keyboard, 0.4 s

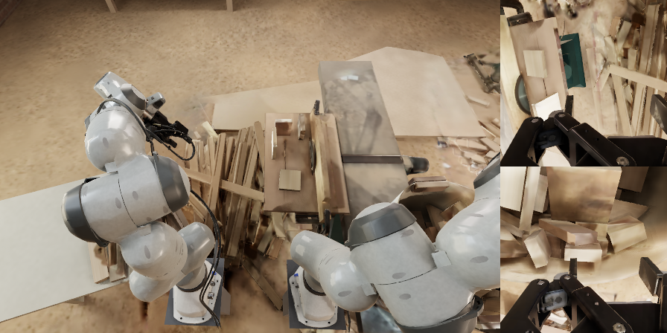R 683 709 266, 1 100 1, -17 -1 99, 66. L -277 828 600, 52 85 -9, -84 53 16, 80. Camera 1127, -2 86 51, 100 2 0

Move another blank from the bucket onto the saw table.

R> d16 f21 s19 e3 x1
